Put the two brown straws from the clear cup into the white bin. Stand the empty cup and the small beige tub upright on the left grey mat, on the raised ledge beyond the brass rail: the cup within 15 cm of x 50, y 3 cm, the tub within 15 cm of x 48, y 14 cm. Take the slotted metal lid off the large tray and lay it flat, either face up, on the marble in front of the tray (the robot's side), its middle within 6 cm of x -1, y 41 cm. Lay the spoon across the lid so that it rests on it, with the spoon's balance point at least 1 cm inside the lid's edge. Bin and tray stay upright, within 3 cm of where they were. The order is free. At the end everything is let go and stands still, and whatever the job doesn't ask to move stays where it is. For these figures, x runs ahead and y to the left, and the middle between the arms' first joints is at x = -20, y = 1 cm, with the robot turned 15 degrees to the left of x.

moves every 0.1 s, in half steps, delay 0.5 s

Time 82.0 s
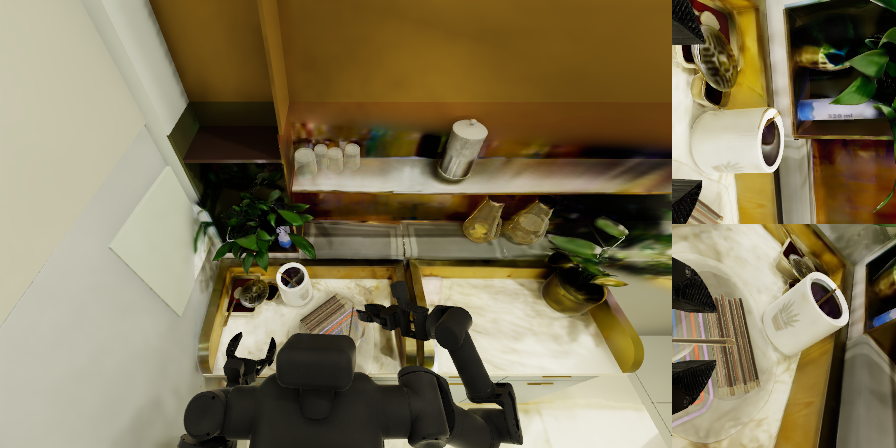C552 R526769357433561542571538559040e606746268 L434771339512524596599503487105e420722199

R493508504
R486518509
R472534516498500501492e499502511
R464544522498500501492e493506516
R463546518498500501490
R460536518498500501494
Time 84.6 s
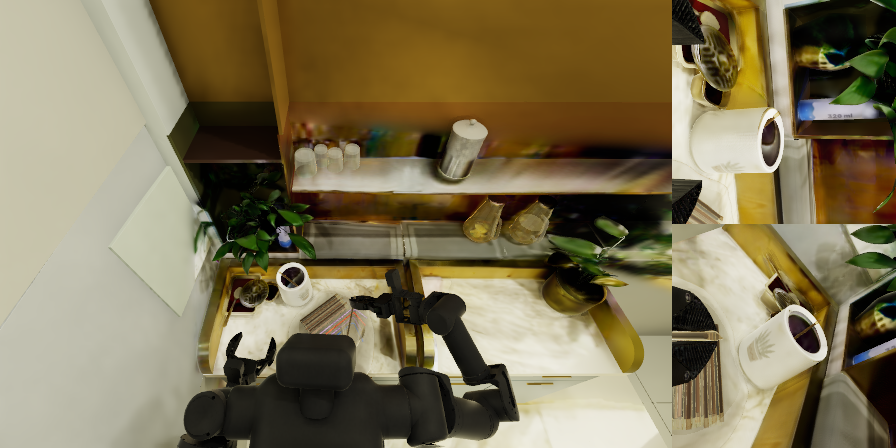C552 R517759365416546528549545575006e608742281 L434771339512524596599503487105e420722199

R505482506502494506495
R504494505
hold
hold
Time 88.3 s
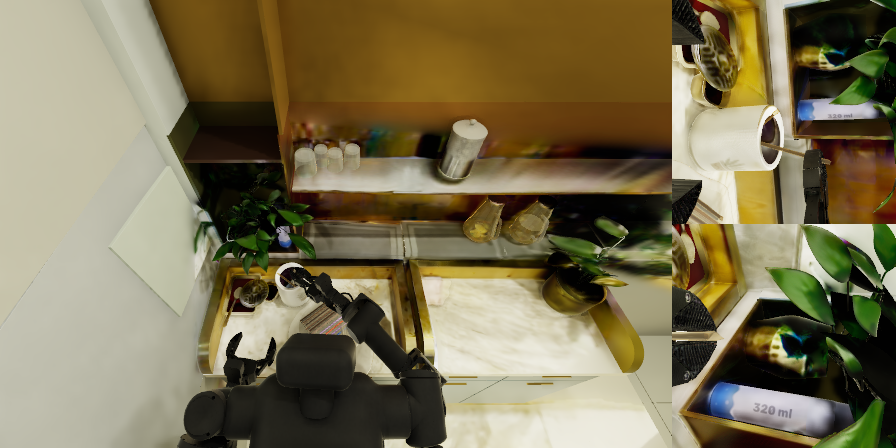C552 R458760393424516563562491578006e568763295 L434771339512524596599503487105e420722199

R492518506497500497495
R493516504497500497495
R495512504e504492517
R494512502499500496495e507490518
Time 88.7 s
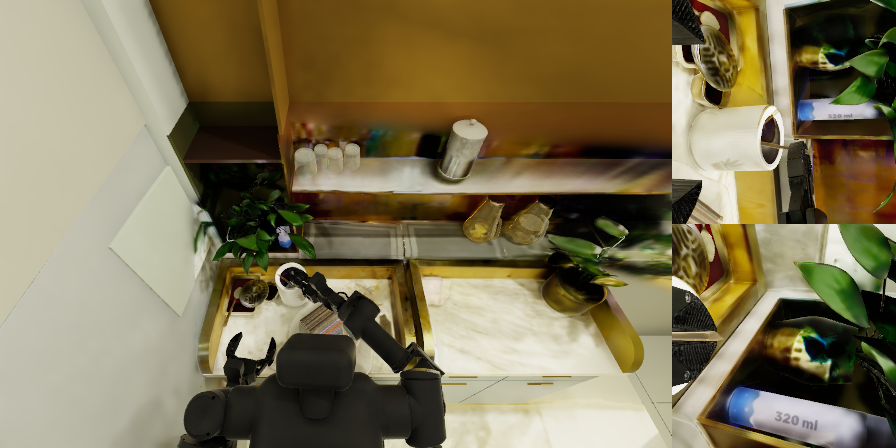C552 R456767394425523562561489578006e567762298 L434771339512524596599503487105e420722199

R498514504
R495514504499500496495
R495514504
R497506503
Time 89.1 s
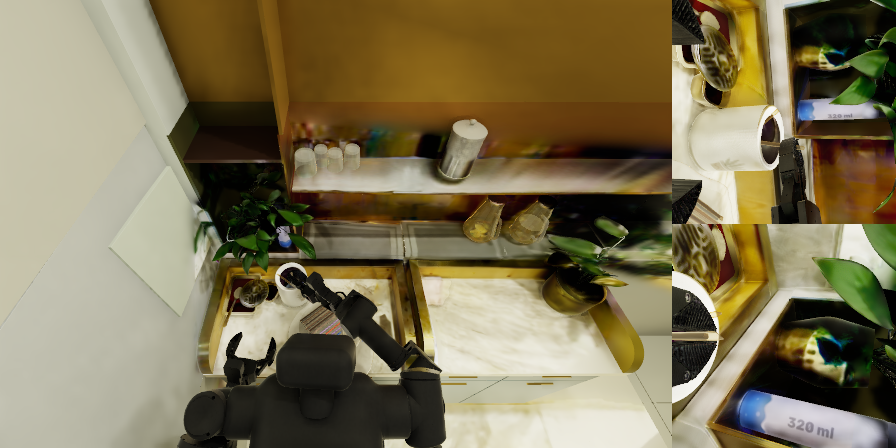C552 R454770395425525562561489578006e566762300 L434771339512524596599503487105e420722199

hold
Re504496507
Re504496507
hold
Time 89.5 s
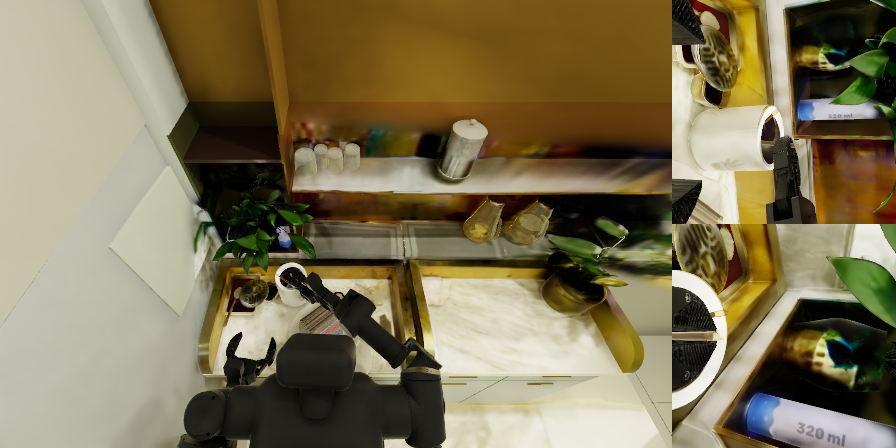C552 R454774396426528562561488578006e566761302 L434771339512524596599503487105e420722199

hold
hold
R500498500499502498515
R500498500499502498515
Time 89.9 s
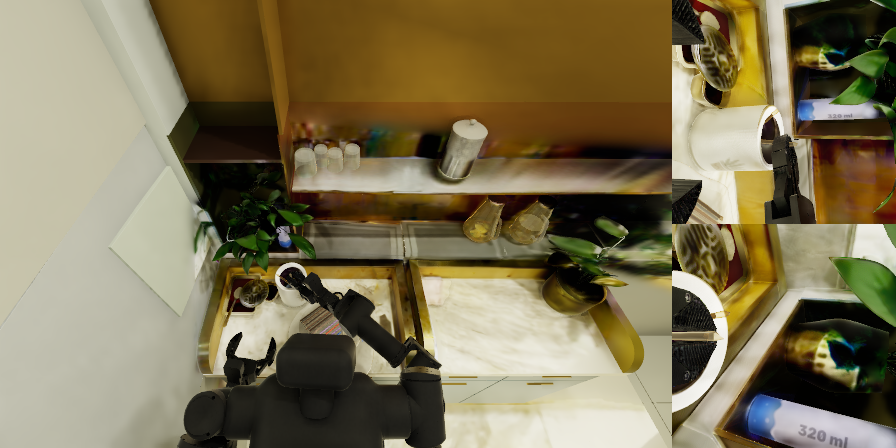C552 R454774396426528562561488578006e566761302 L434771339512524596599503487105e420722199

R496494498498498501512
R497496500500500503505
R524480482500500500538
R546464462499500498537e555492485
R559450456500500500540e566488479
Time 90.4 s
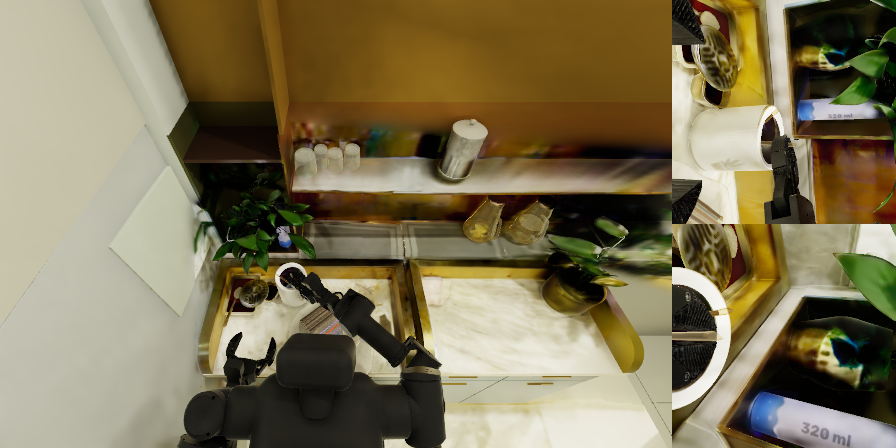C552 R454774396427528562561488578017e567760303 L434771339512524596599503487105e420722199

R558448454503500500540
R537470472502502499540
R512490490500500500536
R500500497498500501523
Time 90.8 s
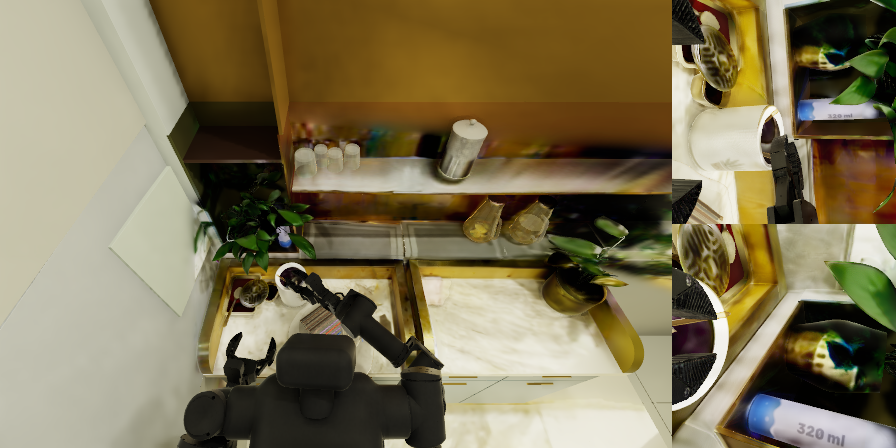C552 R458770392426529561561489578046e571760301 L434771339512524596599503487105e420722199

R502502499498500501511
hold
hold
hold
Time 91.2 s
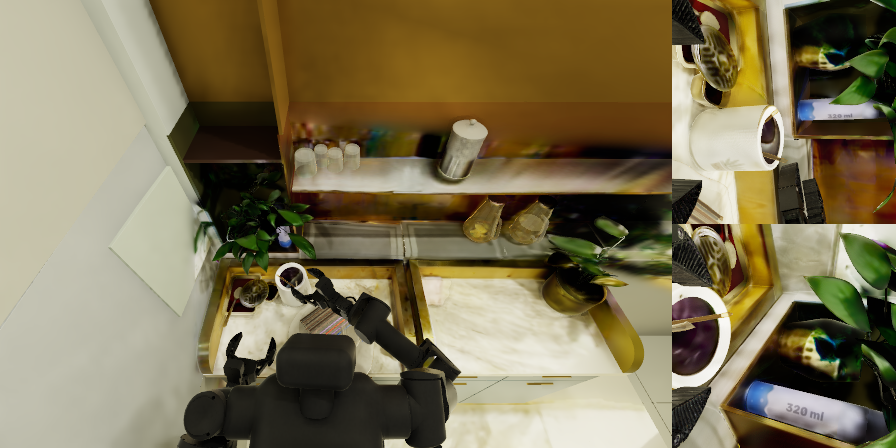C552 R465763387427528562561487578094e579758298 L434771339512524596599503487105e420722199

hold
R502500499e500502497
R505500496498500504500e500506484
R508498491497502513500e497514466
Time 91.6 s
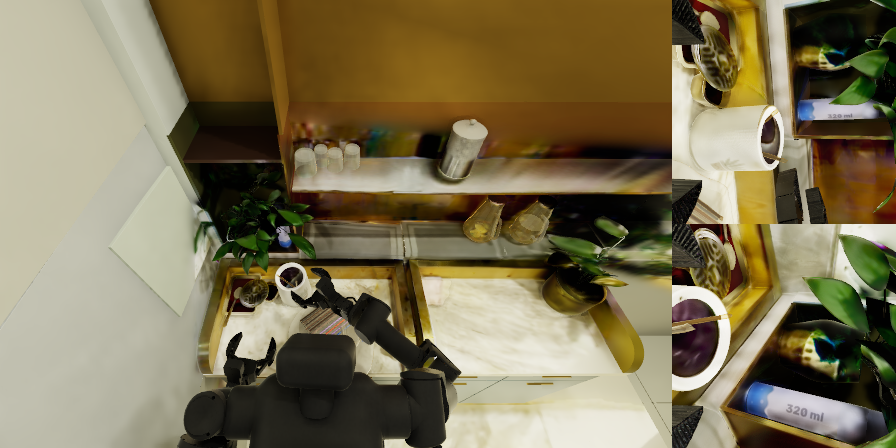C552 R465764386426528562561488578105e579759297 L434771339512524596599503487105e420722199

R513496484496504517500e495522447
R522500479494506521500e493526430
R532500479494508524500e493524414
R548510476494510524500e492522400
R563514473495512522500e490516386
R580524467494516518500e491506374
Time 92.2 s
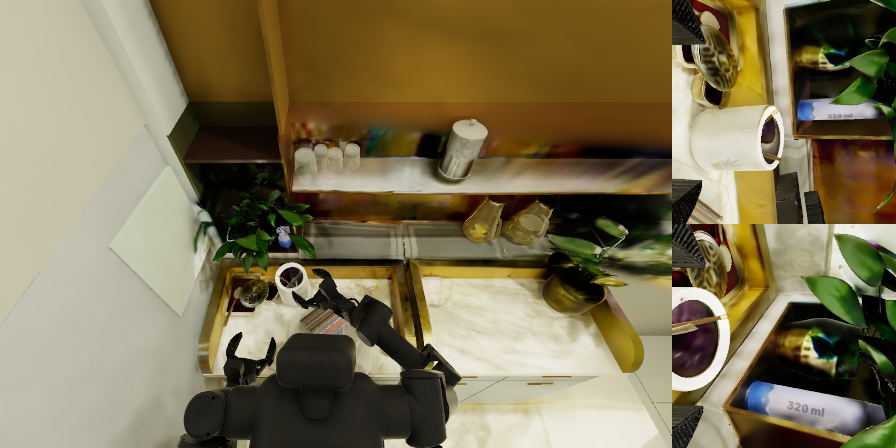C552 R467764385425524562563494578105e579761291 L434771339512524596599503487105e420722199

R592532460494518515500e492494369
R600538451496516511500e491480364
R607546441495516504500e491466364
R611548433496516498500e492454369
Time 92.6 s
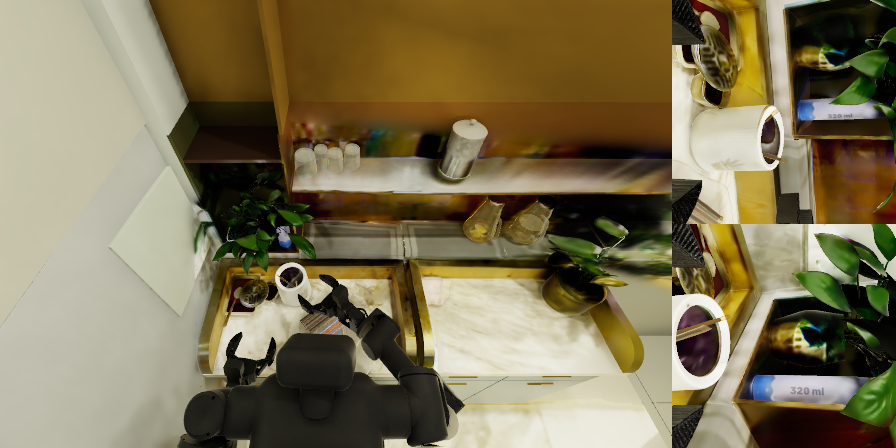C552 R478764379427513567568508573105e577764269 L434771339512524596599503487105e420722199

R609548422496514493500e493442373
R603548414495512488500e493432383
R593544409496508485500e492426394
R581538409496504483500e491424408
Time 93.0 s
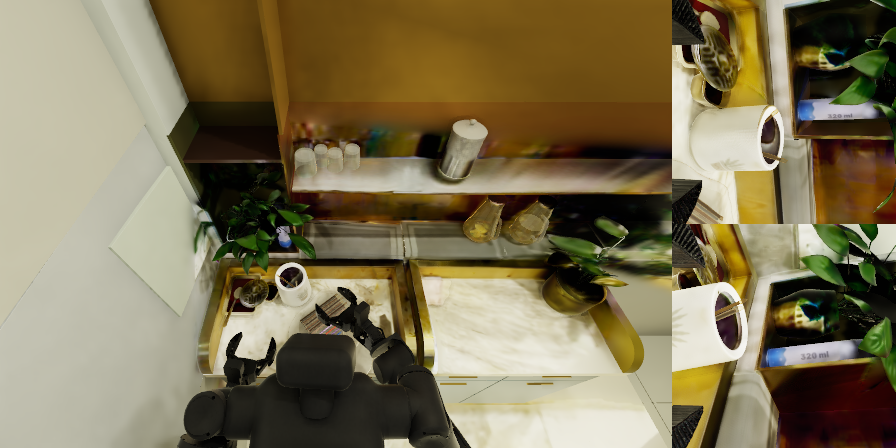C552 R495770371432510573574513566105e576761247 L434771339512524596599503487105e420722199

R569532414493502482500e493424423
R557524421493500482500e494430437
R543518433496498485500e496440451
R530512449497498490500e496454467
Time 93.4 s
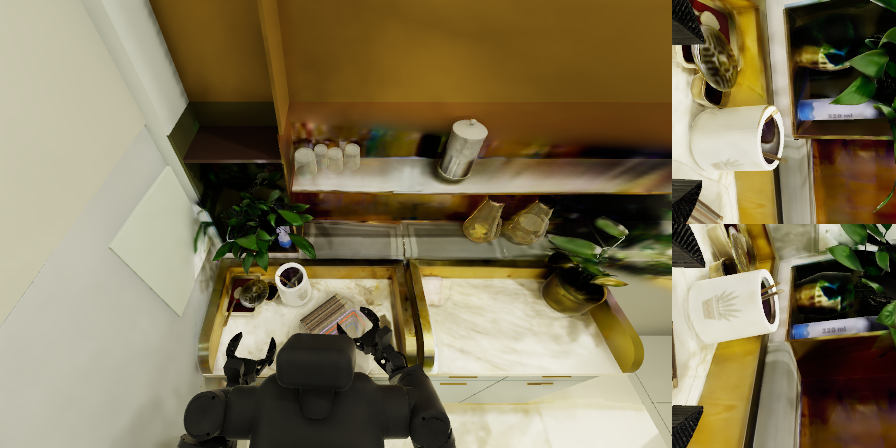C552 R515779354438515577579508561105e575749224 L434771339512524596599503487105e420722199

R518508469496500493500e496472480
R508502488e498488491
hold
hold
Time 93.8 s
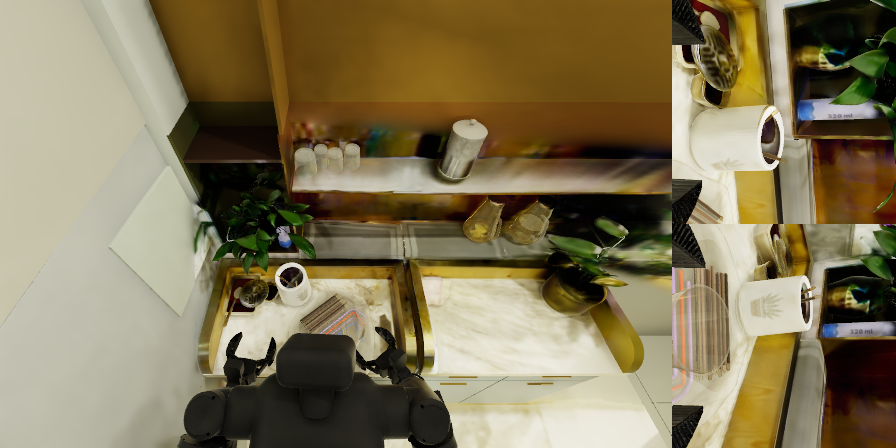C552 R527784337440525576579501562105e574736211 L434771339512524596599503487105e420722199

hold
hold
hold
hold
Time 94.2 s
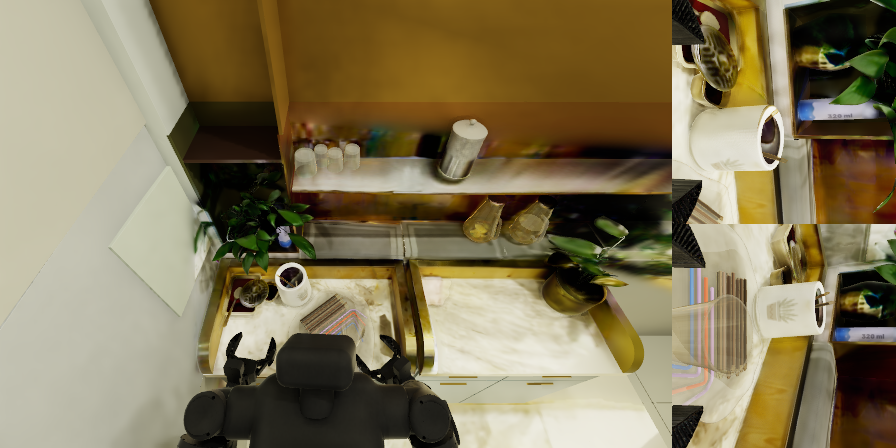C552 R528785335441528576579500562105e573732208 L434771339512524596599503487105e420722199

R495514507
R487526513
R478542524e527536535
R470554530e530544545
R470544523
R468534530
R464532541
R462526545e507546549
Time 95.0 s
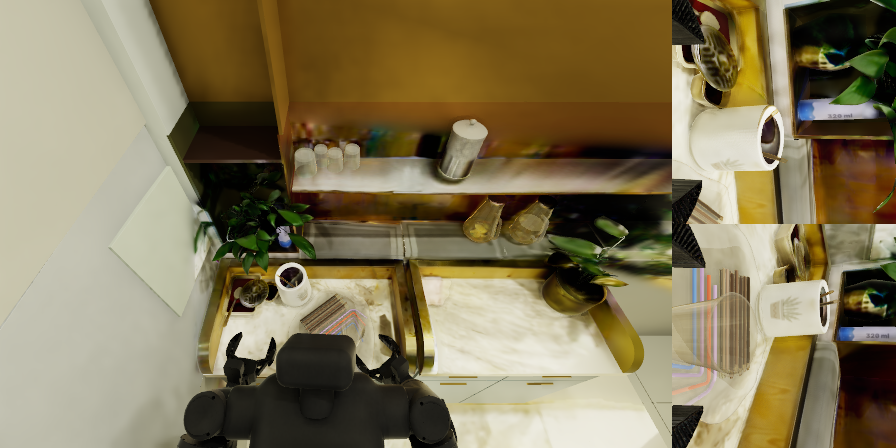C552 R526791338442528577580499560105e574737212 L434771339512524596599503487105e420722199

R463520546e513540549
R475512526
R483506514
R487508513
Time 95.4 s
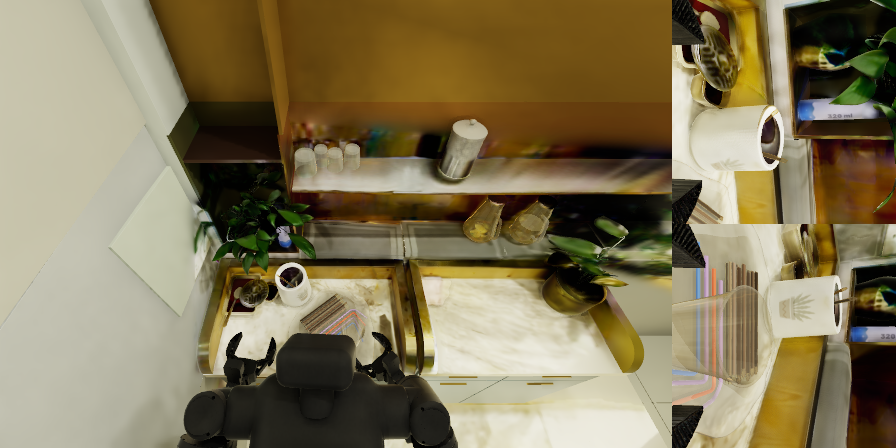C552 R520799345442528576579499561105e576744219 L434771339512524596599503487105e420722199

R491504511500498500460
R494500505501500502460e515502511
R497500500500500500460e518498509
R496502498500498500474
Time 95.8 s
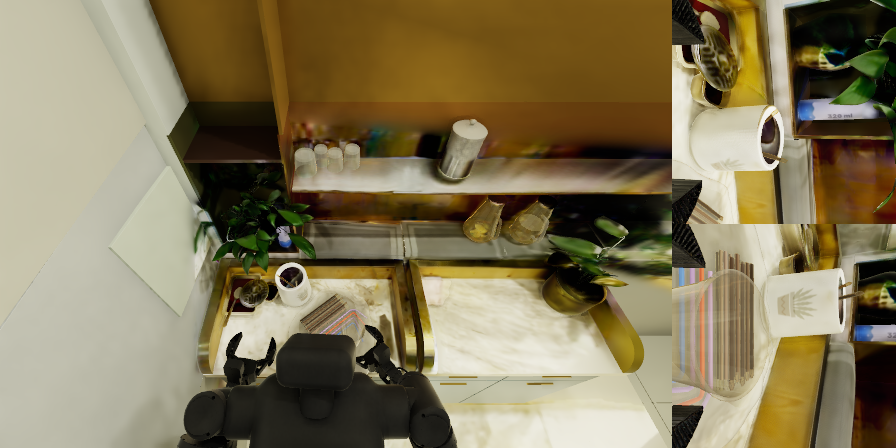C552 R516801349441528576579499561105e576749225 L434771339512524596599503487105e420722199

R496502498500498500476
R499502498500498500476
R498484501498500501476
R499466506
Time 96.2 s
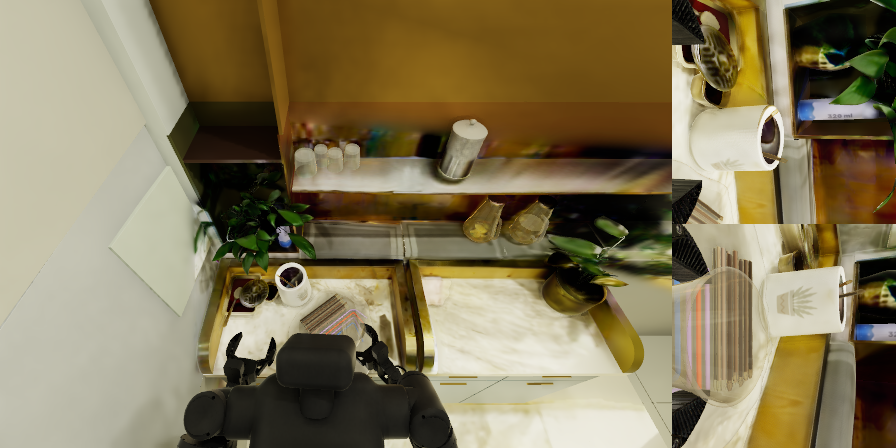C552 R515801351442527576579499561085e577750226 L434771339512524596599503487105e420722199

R499454508
R502454509
R501470504
R503486503
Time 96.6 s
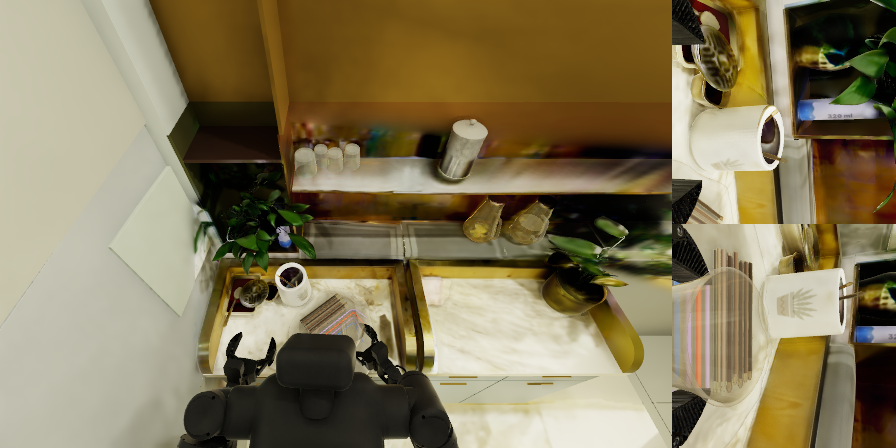C552 R515801351441528576579500561085e578750227 L434771339512524596599503487105e420722199

hold
hold
hold
hold
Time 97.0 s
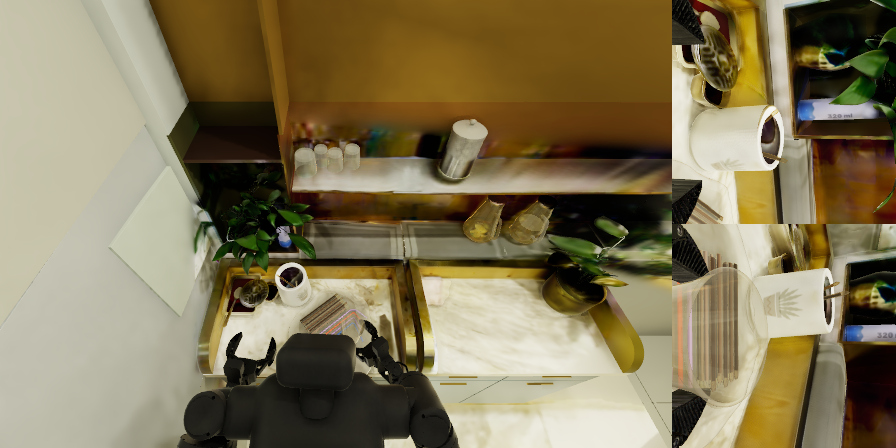C552 R515793352441527576579500561085e579749226 L434771339512524596599503487105e420722199

R507488515502502499490
R513478528502506499490
R523456556502512499490
R530440577501518502490
R534424591504520502490
R534424591503520500490
R536420593504520499478
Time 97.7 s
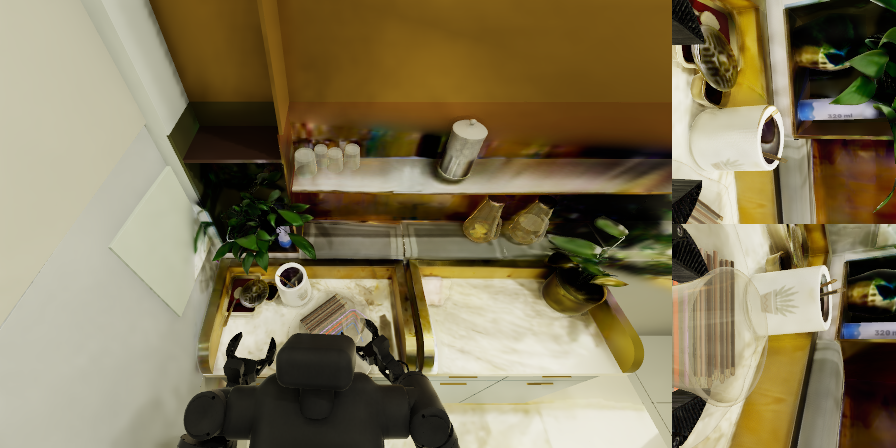C552 R517791356444529577581500559085e579751228 L434771339512524596599503487105e420722199

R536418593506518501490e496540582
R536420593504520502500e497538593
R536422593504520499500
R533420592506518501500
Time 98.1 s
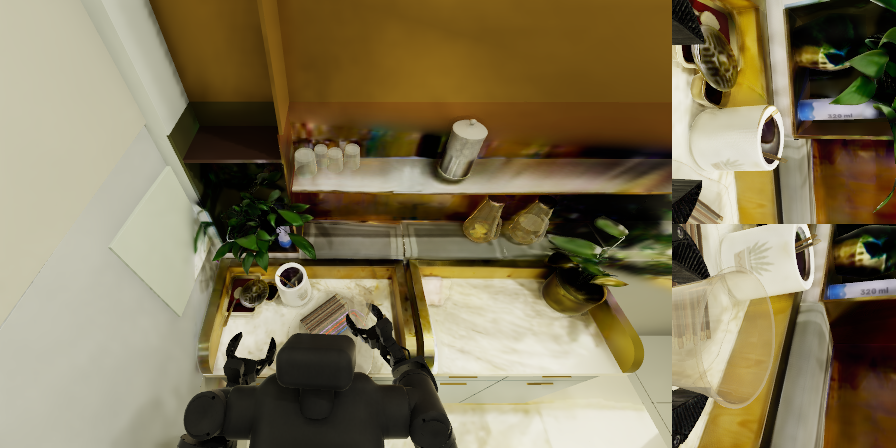C552 R523781370454529583587500549070e577756235 L434771339512524596599503487105e420722199

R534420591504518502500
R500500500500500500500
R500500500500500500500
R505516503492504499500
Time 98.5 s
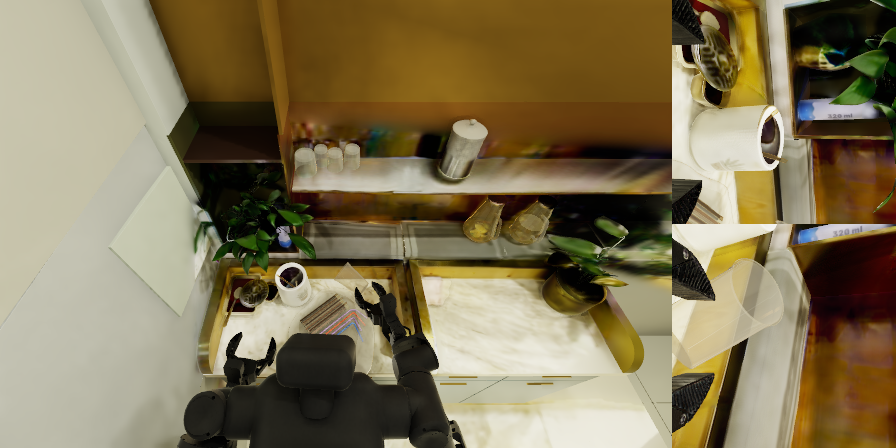C552 R531767388466529589594500535061e575763250 L434771339512524596599503487105e420722199

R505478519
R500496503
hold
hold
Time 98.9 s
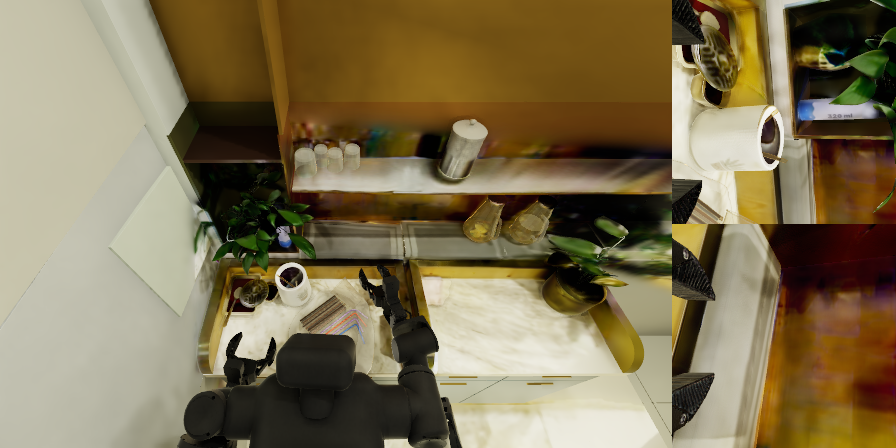C552 R534762395472530591595500530061e572766262 L434771339512524596599503487105e420722199

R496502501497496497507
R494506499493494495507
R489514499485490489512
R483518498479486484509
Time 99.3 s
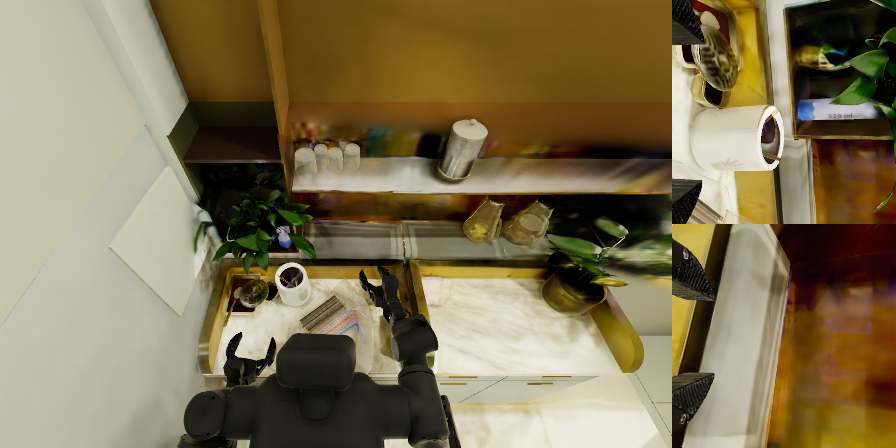C552 R534761397472530591596500529061e572767264 L434771339512524596599503487105e420722199

R479512500477482482513e533484590
R479512500477482482510e531478594
R487516503476484481513
R483518501477484482509
R480516501477482482513
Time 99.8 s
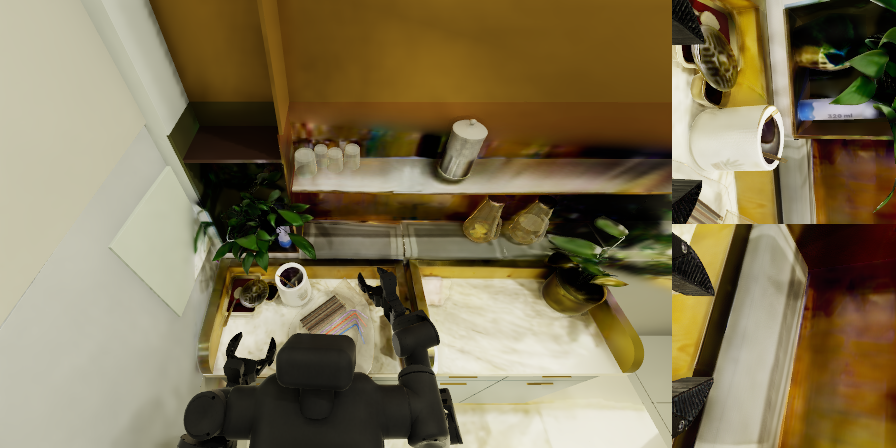C552 R532766395468544584593497537073e575765274 L434771339512524596599503487105e420722199

R479522500475482482509e583412600
R495526504471484478513e579398606
R498526504469484476509e557392609
R499526506469484476509e535396601
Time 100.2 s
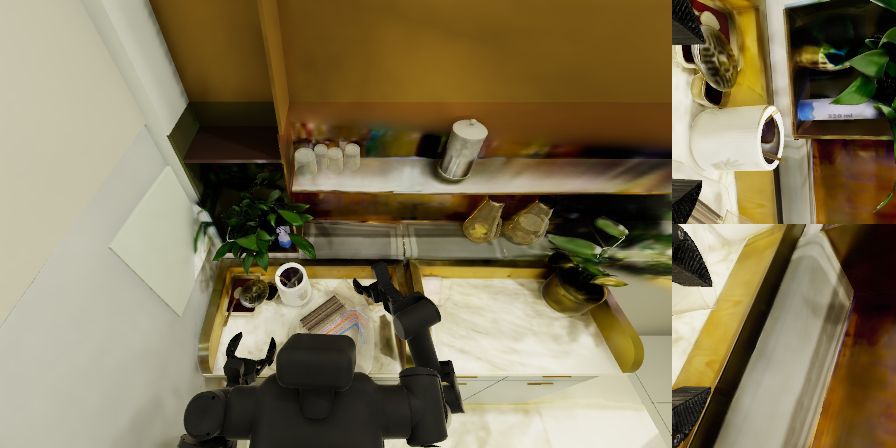C552 R529770395466560572588493547086e580760290 L434771339512524596599503487105e420722199

R496526508474484478506
R488536502475484479500
R483538498476484481500e484430565
R489526499484490487500e492446543
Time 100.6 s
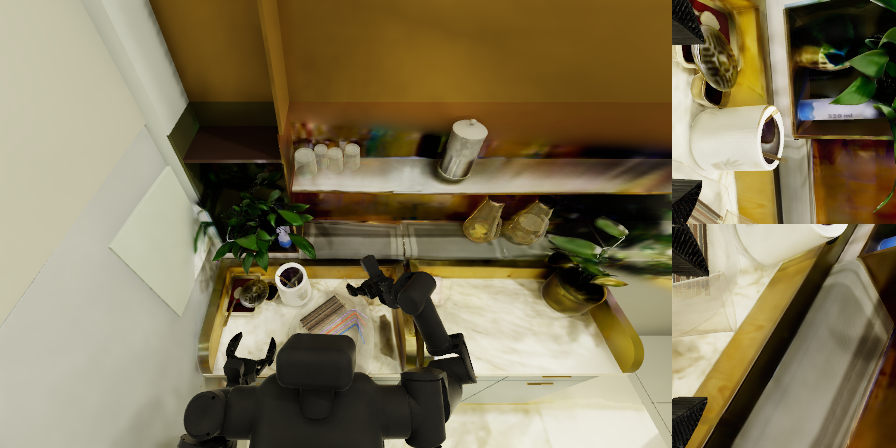C552 R523775392465578552579494561100e588745309 L434771339512524596599503487105e420722199

R493520501489492491500
R494524499488492492500
R490522498488494492500
R493516498492496494500e492466522
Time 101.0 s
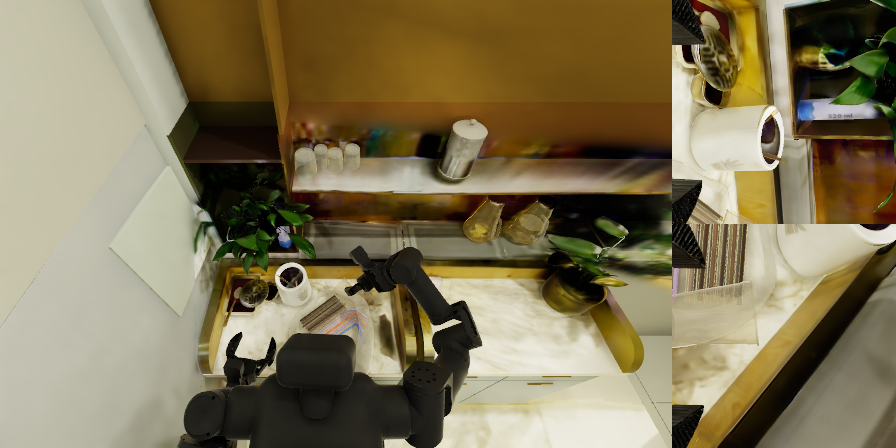C552 R520782392471589535571496570105e589732322 L434771339512524596599503487105e420722199

R496514498493496495500e497464518
R504512502495496494500
R501512502495498494500
R496512498493496495500
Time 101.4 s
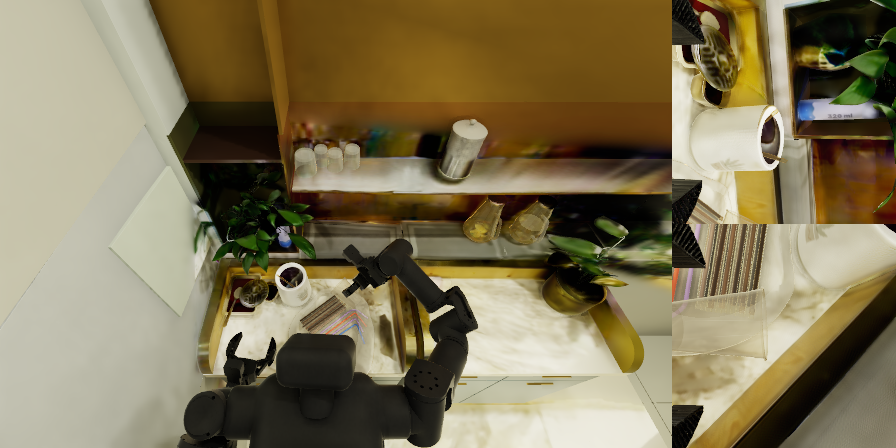C552 R519786392475593526568498574105e586725328 L434771339512524596599503487105e420722199

R496514498493496495500e493466516
R498508501e502468512
R508504504
R507504502
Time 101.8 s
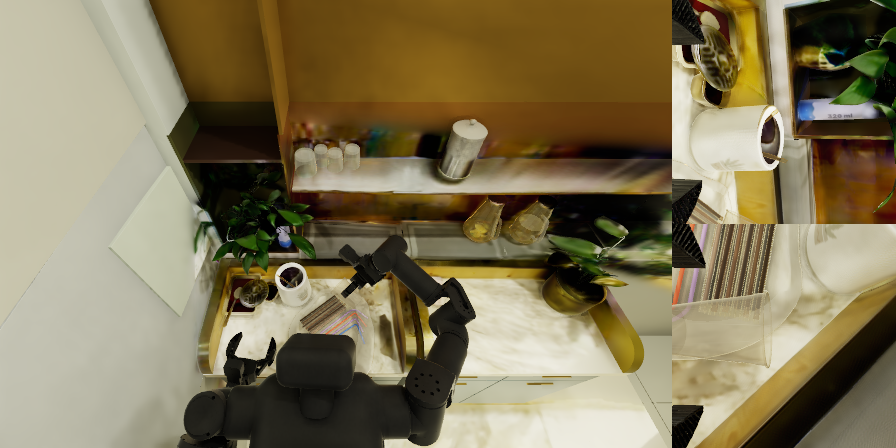C552 R517788392477595521565499576105e584719332 L434771339512524596599503487105e420722199

R503502500
hold
hold
hold
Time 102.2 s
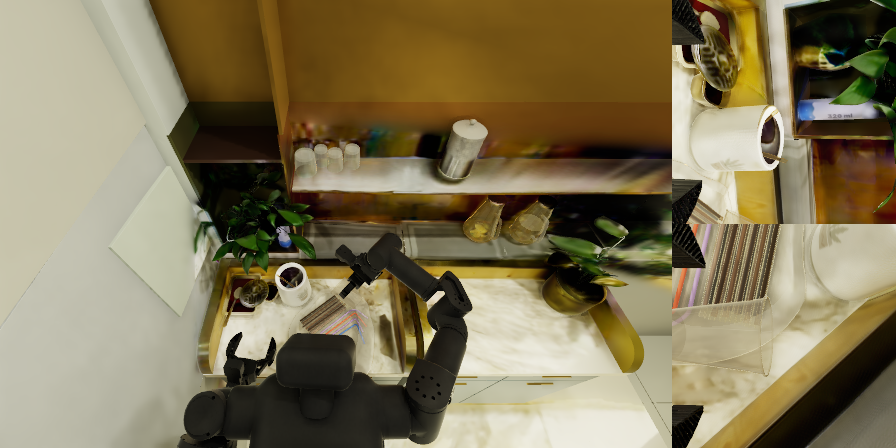C552 R517789391478596518564500577105e583716334 L434771339512524596599503487105e420722199

R497520503
R490540506
R481562503
R478572502e484508506
R486550499e491496505
R494544502
R486550512
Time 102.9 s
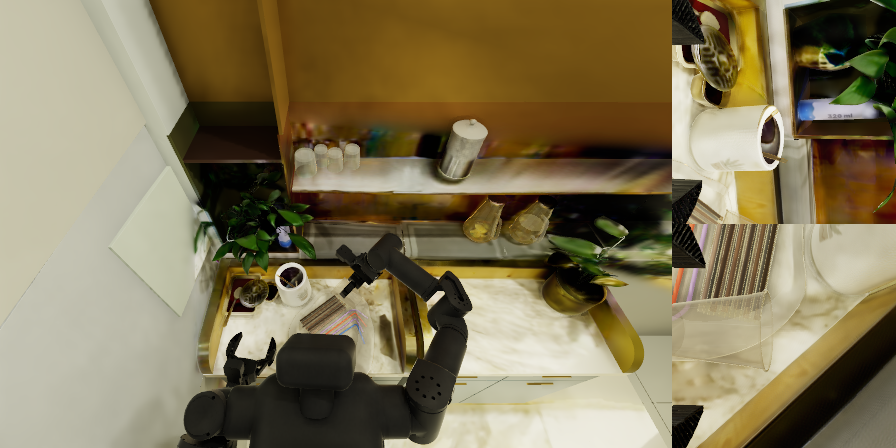C552 R516793393479596519565499576105e582717334 L434771339512524596599503487105e420722199

R487552503
R489542496
R493522498500500500460
R495508497500498500460
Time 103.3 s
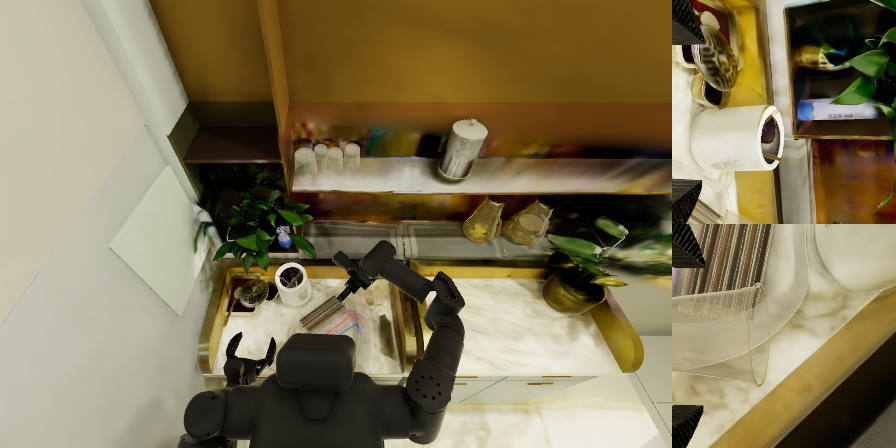C552 R513805395478596519565499576105e579719335 L434771339512524596599503487105e420722199

R497502497500498500460
R496500498498500501474
R496500498498500501478
R496500498500500500478
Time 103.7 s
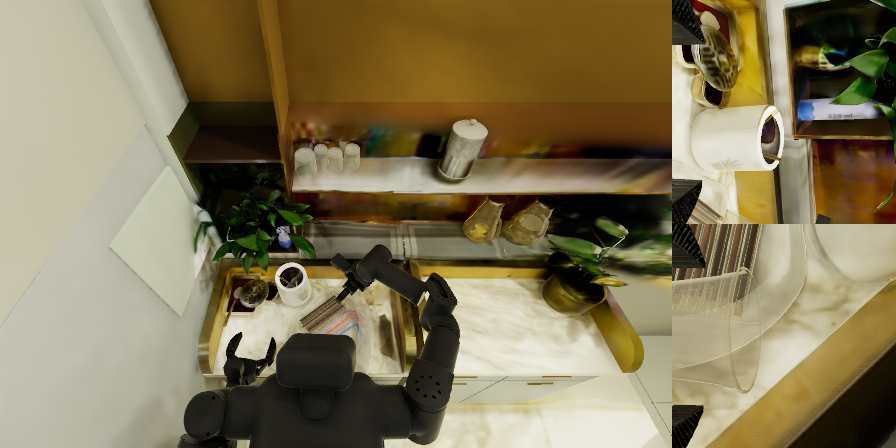C552 R512811396479596519565499576094e577721335 L434771339512524596599503487105e420722199

R496476495500500500478
R498450494e511472507
R500434500e514464507
R507434505
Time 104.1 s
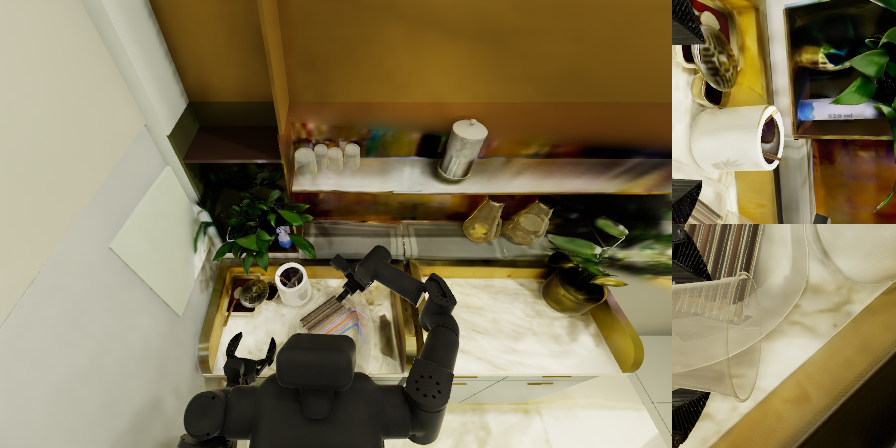C552 R512811395479596519565499576083e577720335 L434771339512524596599503487105e420722199

R501462502
R499484506
hold
hold
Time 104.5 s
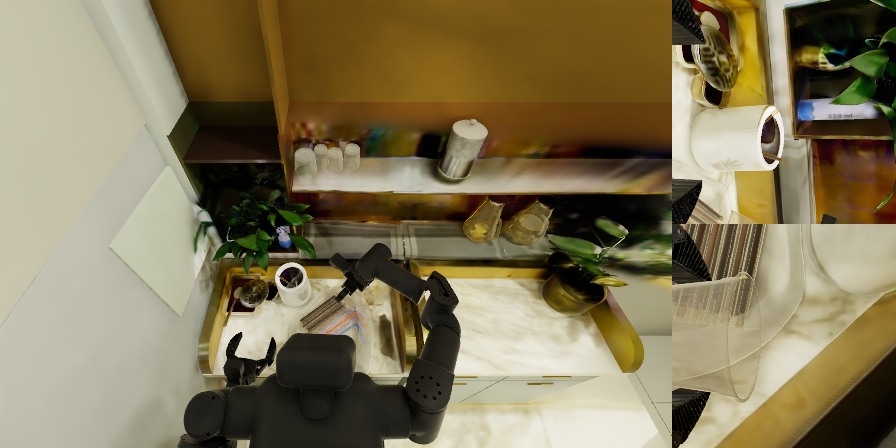C552 R511804394478596518564500576083e578718336 L434771339512524596599503487105e420722199

R506488501505502503490
R510478502509506505490
R516458507519512510490
R519444507526514515490
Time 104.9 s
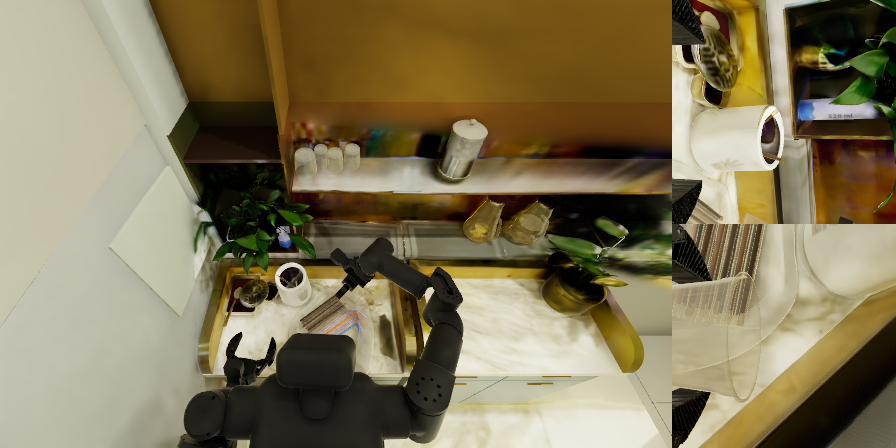C552 R511799394478596519565499576083e581716335 L434771339512524596599503487105e420722199

R525436508530516517490
R524436506530516517490
R521436503530516517490
R524436504530516517490
R523436502528516515490
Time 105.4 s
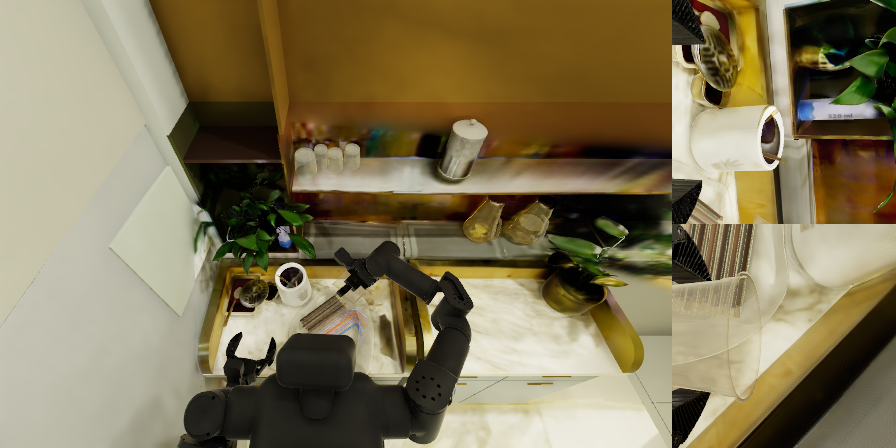C552 R515789396474590536571493570083e590717329 L434771339512524596599503487105e420722199

R525436505528516515490
R522436505530516517490
R527438504530516517490
R529446510528516515490
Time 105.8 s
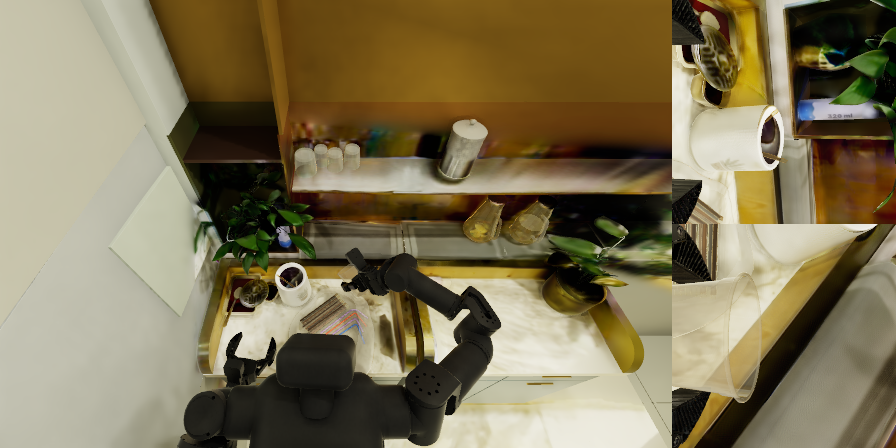C552 R519776398469576558580488558083e604717317 L434771339512524596599503487105e420722199

R535452520528516515490
R541466533527516514490
R547476541526516515490
R534492529516510510490
